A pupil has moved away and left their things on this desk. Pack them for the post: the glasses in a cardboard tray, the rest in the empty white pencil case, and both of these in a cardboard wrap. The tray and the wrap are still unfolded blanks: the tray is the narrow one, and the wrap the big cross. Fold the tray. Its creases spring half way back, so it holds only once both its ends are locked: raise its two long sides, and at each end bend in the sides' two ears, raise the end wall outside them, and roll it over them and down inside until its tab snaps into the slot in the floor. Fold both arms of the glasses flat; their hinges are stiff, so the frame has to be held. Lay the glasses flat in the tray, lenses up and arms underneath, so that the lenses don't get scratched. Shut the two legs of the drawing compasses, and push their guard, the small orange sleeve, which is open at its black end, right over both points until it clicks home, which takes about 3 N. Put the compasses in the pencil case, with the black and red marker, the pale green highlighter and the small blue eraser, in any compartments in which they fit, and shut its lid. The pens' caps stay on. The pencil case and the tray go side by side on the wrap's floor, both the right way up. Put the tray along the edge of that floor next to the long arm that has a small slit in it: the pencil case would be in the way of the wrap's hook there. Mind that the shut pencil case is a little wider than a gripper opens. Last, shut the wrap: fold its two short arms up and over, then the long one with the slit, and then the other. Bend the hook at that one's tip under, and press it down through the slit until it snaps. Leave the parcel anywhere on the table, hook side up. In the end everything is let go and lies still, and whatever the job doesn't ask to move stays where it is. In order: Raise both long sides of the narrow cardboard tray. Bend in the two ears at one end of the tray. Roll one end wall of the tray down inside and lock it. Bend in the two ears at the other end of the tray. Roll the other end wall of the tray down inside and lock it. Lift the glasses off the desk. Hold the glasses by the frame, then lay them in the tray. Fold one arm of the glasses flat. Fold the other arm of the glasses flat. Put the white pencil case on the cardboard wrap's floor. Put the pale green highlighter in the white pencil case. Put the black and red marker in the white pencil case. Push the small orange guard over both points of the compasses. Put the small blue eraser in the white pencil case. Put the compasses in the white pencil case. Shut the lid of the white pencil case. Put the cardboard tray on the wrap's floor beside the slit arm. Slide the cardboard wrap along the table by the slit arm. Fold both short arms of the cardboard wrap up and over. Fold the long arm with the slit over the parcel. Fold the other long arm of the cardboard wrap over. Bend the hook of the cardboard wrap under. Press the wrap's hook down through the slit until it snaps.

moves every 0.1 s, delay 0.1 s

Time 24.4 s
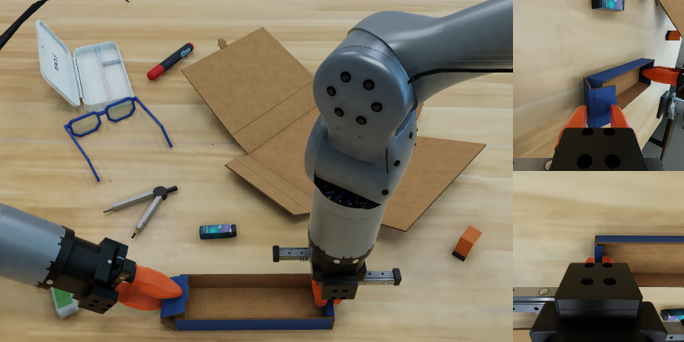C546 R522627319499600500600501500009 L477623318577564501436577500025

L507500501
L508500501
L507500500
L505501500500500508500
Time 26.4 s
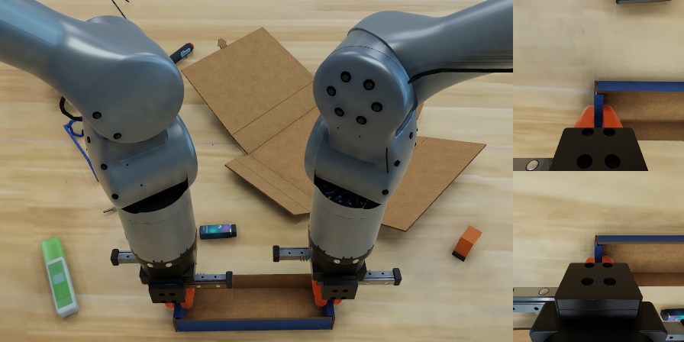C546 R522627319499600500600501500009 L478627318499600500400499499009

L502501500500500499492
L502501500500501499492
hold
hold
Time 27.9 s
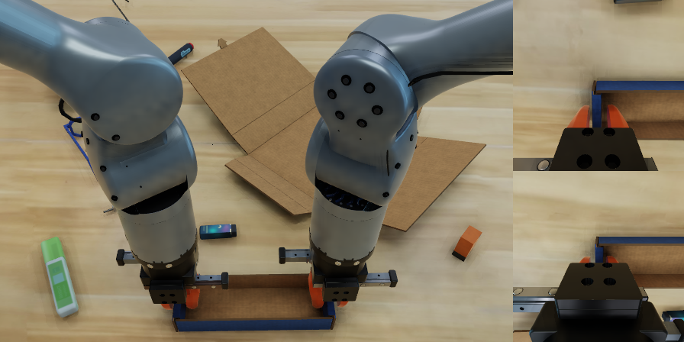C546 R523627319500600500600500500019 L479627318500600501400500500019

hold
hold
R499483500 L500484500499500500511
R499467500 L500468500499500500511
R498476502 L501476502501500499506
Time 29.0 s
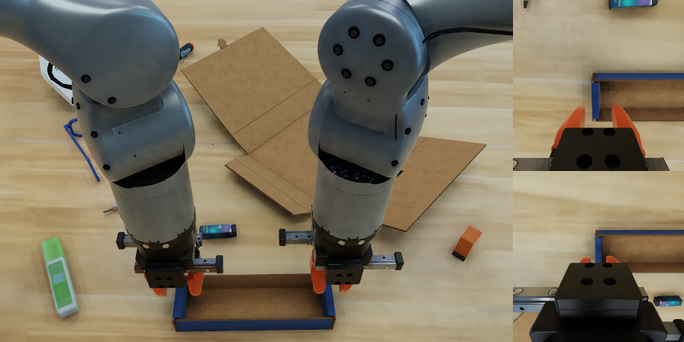C546 R523619319499600500600501500019 L479619318500600500400500499029

L501498520500487500500
L501498530500481500500
L499497540500475500500
L496497547500470500500
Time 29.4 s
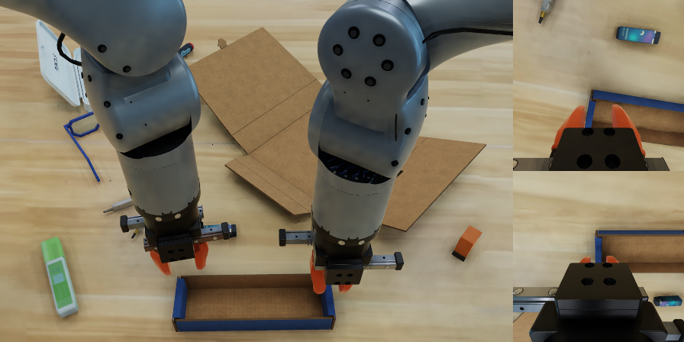C546 R523619319499600500600501500019 L480618329500600500404500473029

L492498554501467500500
L486498558501464500500
L480498561500461500500
L473499564500459500500
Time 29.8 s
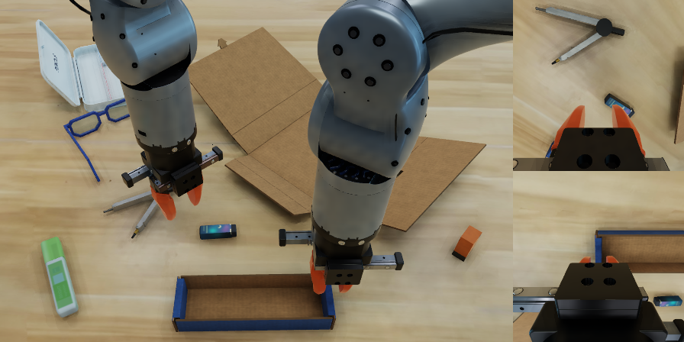C546 R523619319499600500600501500019 L476616351500600501431501427029

L467501564501458500500
L461502561501458500500
L456502557501459500500
L451503552501461500500
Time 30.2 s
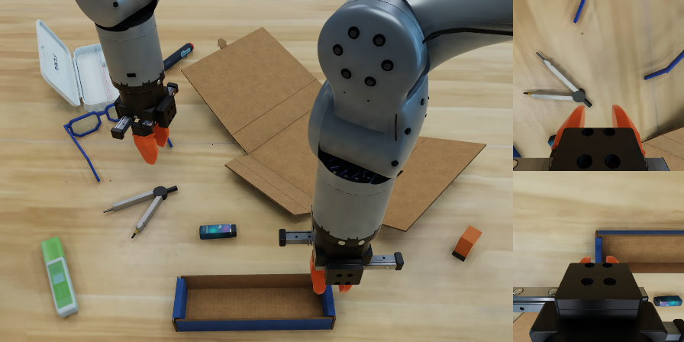C546 R523619319499600500600501500019 L462615376499600503487503401029

L450504545500463500500
L450504539500465500500
L452504533501469500500
L457504526501473500500
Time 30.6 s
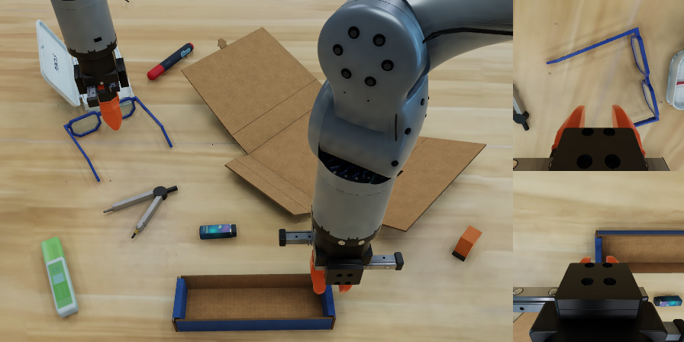C546 R523619319499600500600501500019 L443616393498600503537504407029

L464504519500479500500
L473504513500485500500
L483503507500491500500
L492501502500496500500
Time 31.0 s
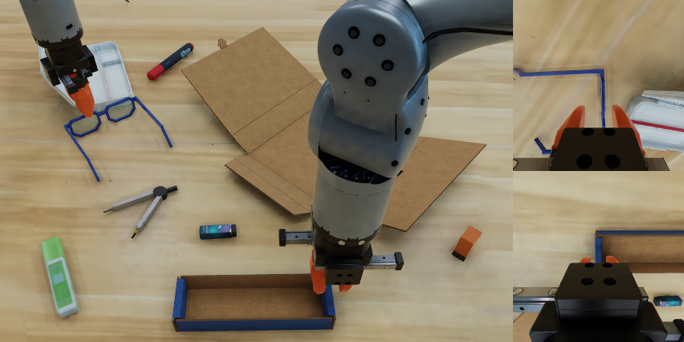C546 R523619319499600500600501500019 L432617399498600503558504418029

L497501501
L498501500
L498501500
hold
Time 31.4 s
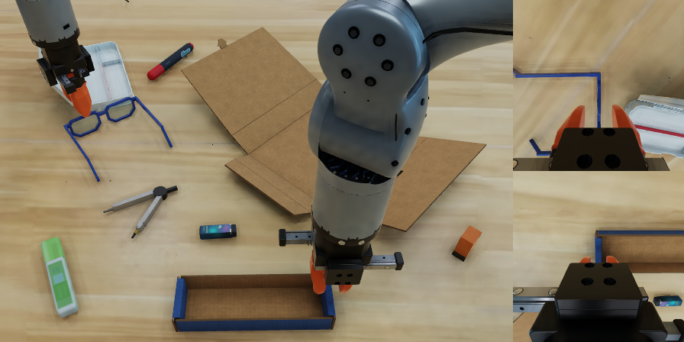C546 R523619319499600500600501500019 L432617399498600503558504419029

hold
hold
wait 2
L499504500
L499507500
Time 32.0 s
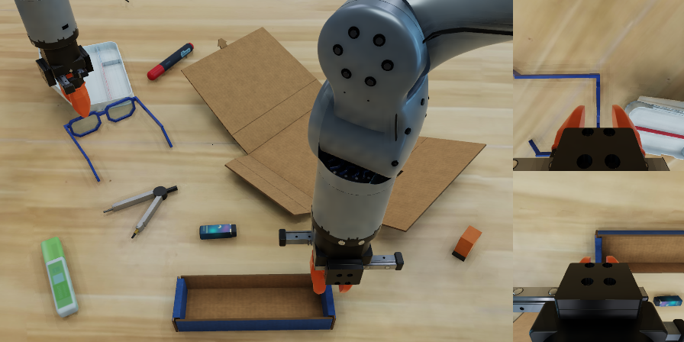C546 R523619319499600500600501500019 L431618399498600503559504419029

L499509499
L500509499
L500509499
L500506499
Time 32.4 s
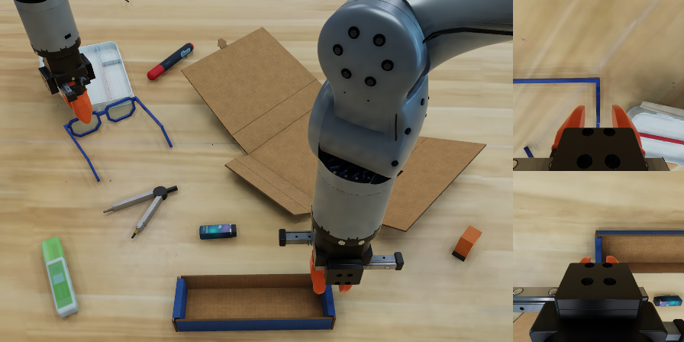C546 R523619319499600500600501500019 L431621399498600503559504419029

L500505499
L500504500
L500503500500500500470
L500501500500500500470
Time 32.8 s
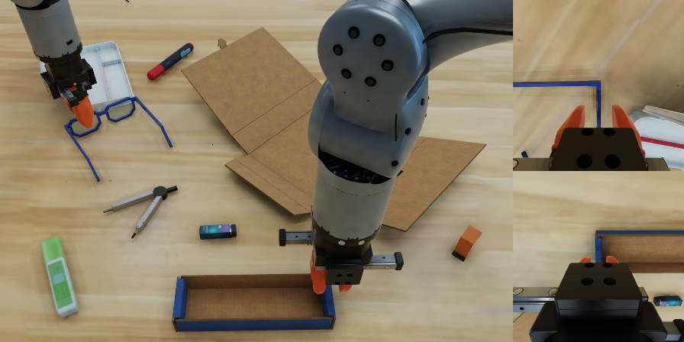C546 R523619319499600500600501500019 L431623399498600503559504419023

L500500500500500500484
hold
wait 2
L500488500
L500476500
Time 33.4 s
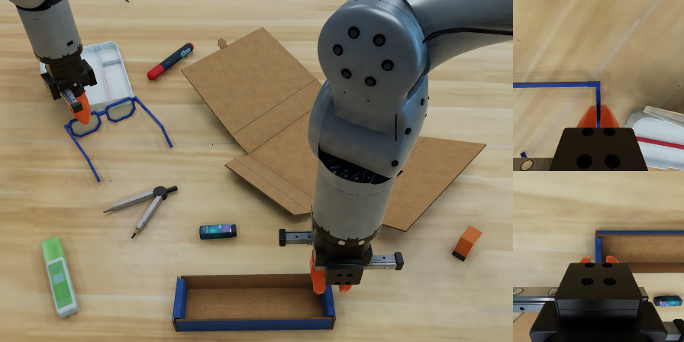C546 R523619319499600500600501500019 L431621398498600503559504419004

L501484502
L501497501
L500502499
hold
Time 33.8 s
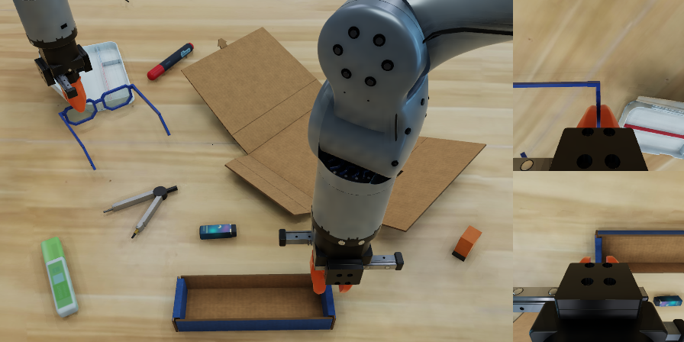C546 R523619319499600500600501500019 L431617399498600503559504419004

hold
hold
R498481502496502506511
R495462504492503513511
R494452511492505517512
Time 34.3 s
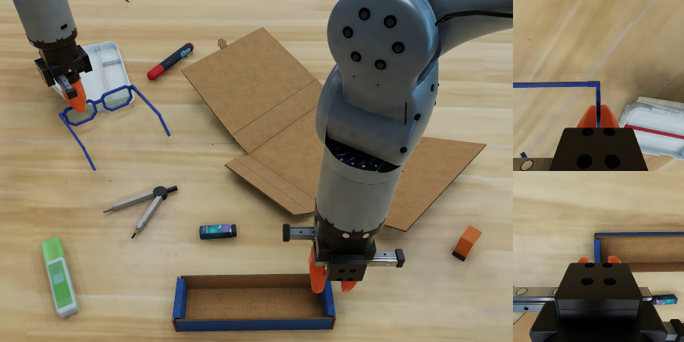C546 R522614318493600495600506499027 L431617399498600503559504419004

R496452510492505516507
R496453510492505516510
R495453510492505516507
R496453510492505515511
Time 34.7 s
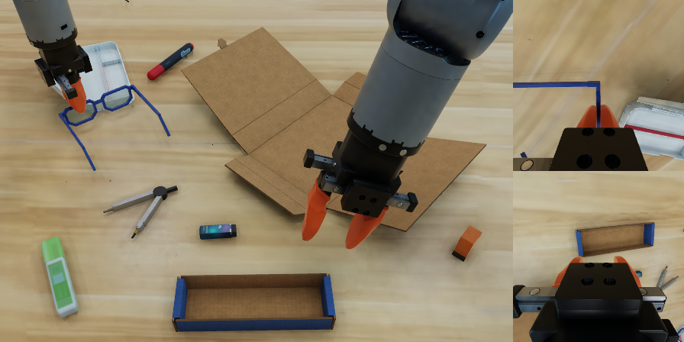C546 R519594320470594483595529491040 L431617399498600503559504419004

R496453510492505515508
R496454510493505516510
R496454510493506516507
R498473508496504509500
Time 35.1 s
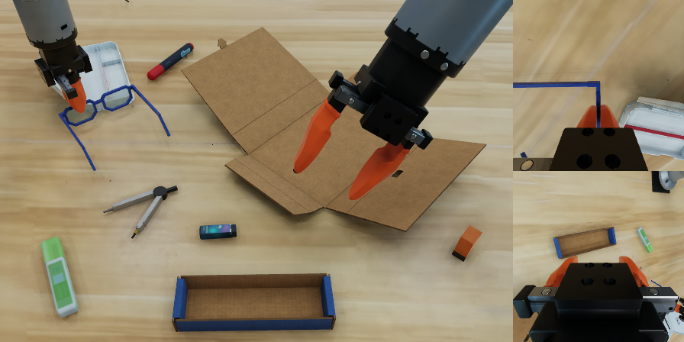C546 R517575323448581475585548480053 L431617399498600503559504419004

R501493505
R500501501
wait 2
L503500500500501499497
L511499499500505498497
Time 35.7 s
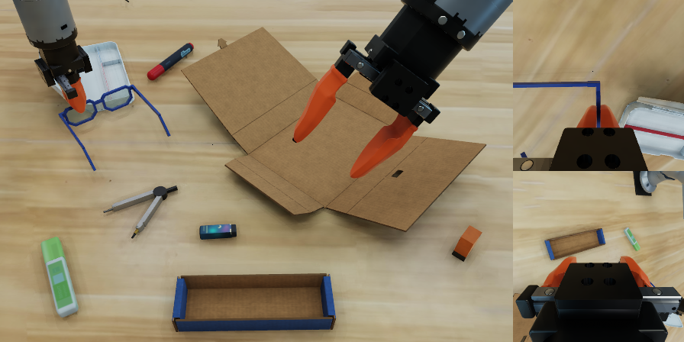C546 R517570324443578475582552477055 L431617399498600503559504419004

L522498498501510495497
L534495496503515492497
L541491493504519490497
L549489490504523488497
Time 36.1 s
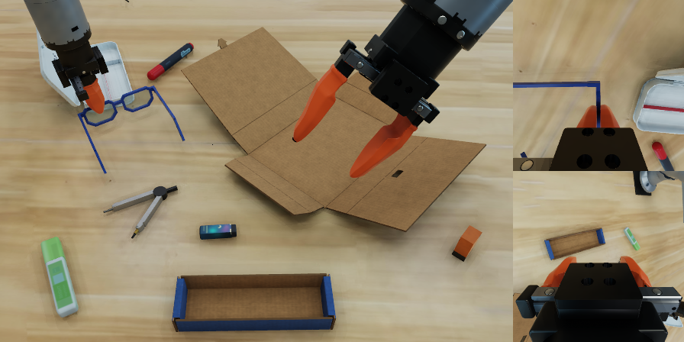C546 R517571324443578475582552477055 L441617398508600505544501410004

L555487486506527486497
L560484481508529485497
L561480474509531485497
L562478469511533484497
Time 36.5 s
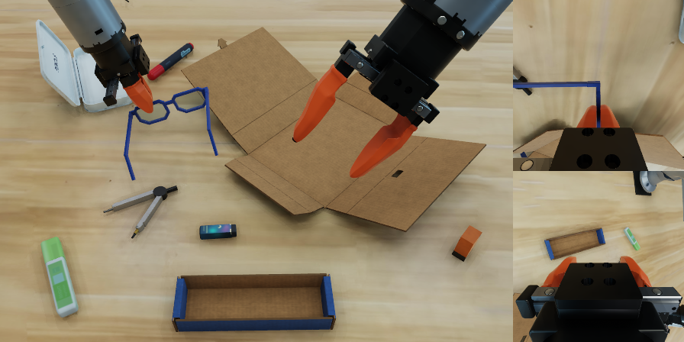C546 R517571324443578475582552477055 L468611390534594506498507400004

L561476464512533483497
L558474458513534482497
L553472454515533482497
L548471450515531482497
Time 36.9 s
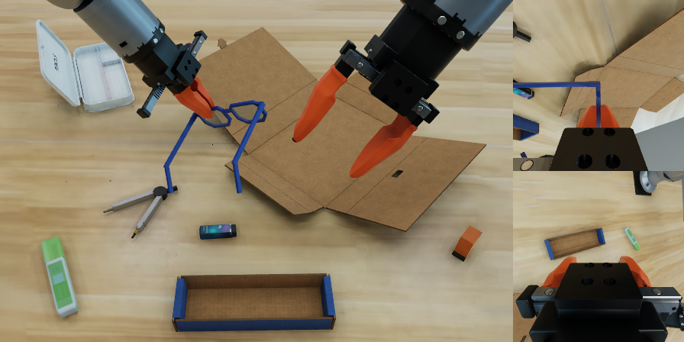C546 R517571324443578475582552477055 L492601374560580500456533416004

L542471448515530483497
L535472449516528483497
L528473450515525483497
L521476453513522485497
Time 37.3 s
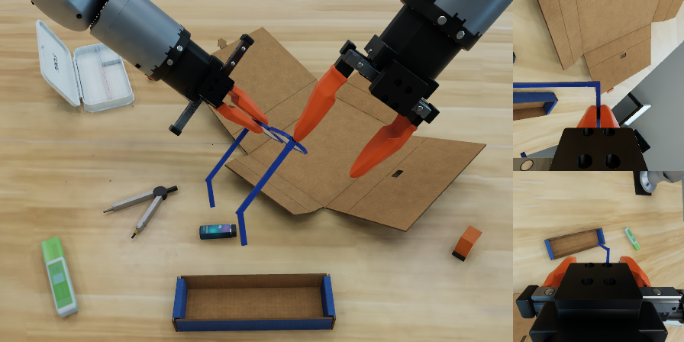C546 R517571324443578475582552477055 L507590353576564488440562450004

L516479458511518487497
L512482465509514489497
L507487474507511492497
L504492484504506495497
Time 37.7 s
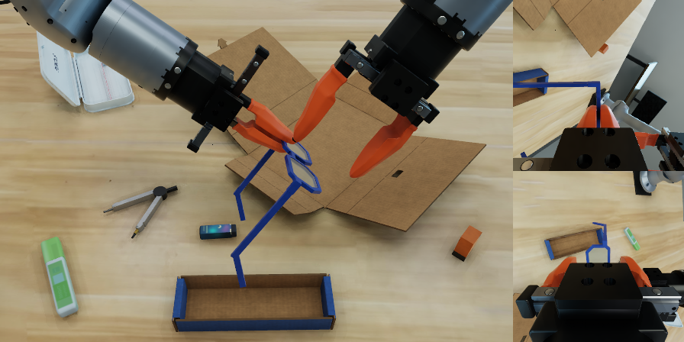C546 R517571324443578475582552477055 L512583339582553478443577473004

L502496493502502498497
L500498497
L500498499
hold
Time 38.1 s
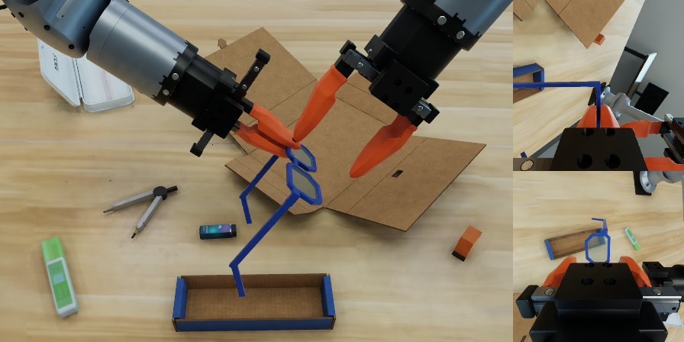C546 R517571324443578475582552477055 L512582337582552478444579475004

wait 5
R496505498
R493510497
R493510495
R495507496
R496505496
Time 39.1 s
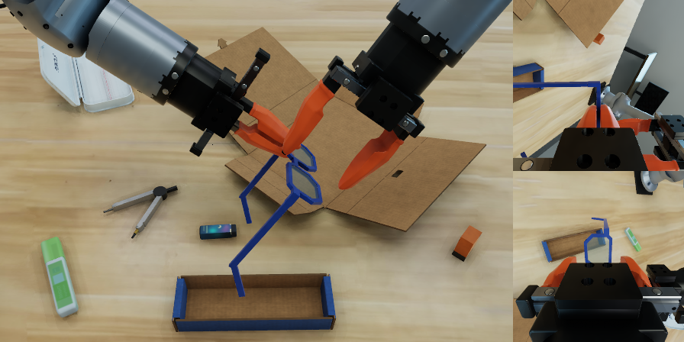C546 R515574324443578475582552476055 L512582337583552478444579475004

R497504497
R497503497
R497503498
R498502498
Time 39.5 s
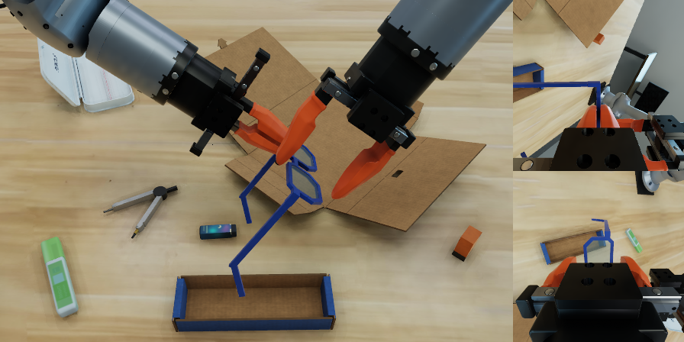C546 R513576323443578475582552476055 L512582337583552478444579475004

R498502498
R497503498
R498501498500499500460
R500500499500499500460
